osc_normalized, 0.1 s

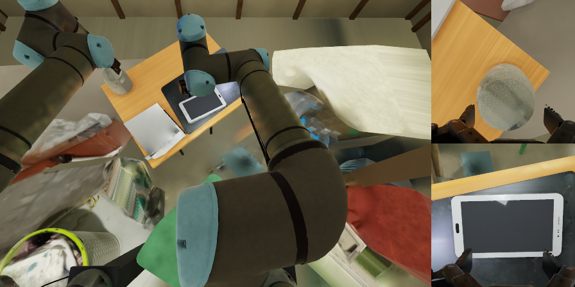R 723 -52 77, 5 1 -100, -43 90 -1, 88. L 803 311 116, 12 -5 -99, 32 95 0, 87. Camera 279 -105 759, 31 -1 -95, -1 -100 1

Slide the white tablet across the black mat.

[0.058, 0.056, -0.078, -0.003, 0.014, 0.026, -1.00, 0.000, 0.002, 0.002, 0.000, 0.000, 0.000, -0.99]
